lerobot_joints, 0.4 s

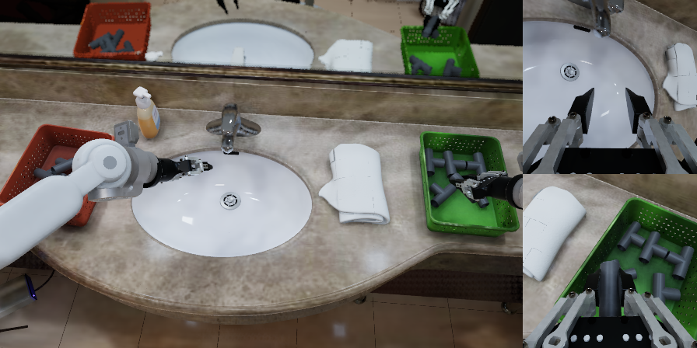R joints -13 34 -18 60 40 -29 -39, 671 -424 119, 60 34 -73, 49 -87 0, 23. L joints -4 -35 46 -89 -123 32 -25, 633 168 149, 54 -44 -71, -2 -86 51, 38. Camera 63 -14 1001, 55 5 -83, 8 -100 0
{"right_j1.pos": -12.7, "right_j2.pos": 34.0, "right_j3.pos": -18.2, "right_j4.pos": 60.2, "right_j5.pos": 39.6, "right_j6.pos": -29.0, "right_j7.pos": -39.1, "right_grip.pos": 22, "left_j1.pos": -4.3, "left_j2.pos": -34.7, "left_j3.pos": 46.1, "left_j4.pos": -88.7, "left_j5.pos": -122.9, "left_j6.pos": 31.5, "left_j7.pos": -25.3, "left_grip.pos": 37}

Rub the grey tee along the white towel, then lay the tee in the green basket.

{"right_j1.pos": -10.9, "right_j2.pos": 33.1, "right_j3.pos": -21.4, "right_j4.pos": 60.0, "right_j5.pos": 42.2, "right_j6.pos": -28.2, "right_j7.pos": -38.0, "right_grip.pos": 15, "left_j1.pos": -3.5, "left_j2.pos": -24.1, "left_j3.pos": 48.4, "left_j4.pos": -88.1, "left_j5.pos": -105.5, "left_j6.pos": 31.4, "left_j7.pos": -13.0, "left_grip.pos": 42}
